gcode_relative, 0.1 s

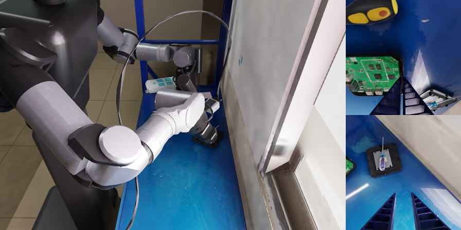R 443 -24 118, 37 43 -82, 76 -65 0, 29. L 378 203 20, 4 -21 -98, 99 14 1, 6. Camera 337 -682 786, -2 76 -65, 100 2 0

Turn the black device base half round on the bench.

T1 G91 G1 X0.0 Y0.0 Z0.0 A0.0 B0.0 C0.0 S29.9
T2 G91 G1 X-0.2 Y-0.1 Z2.5 A0.0 B0.0 C0.0 S0.0
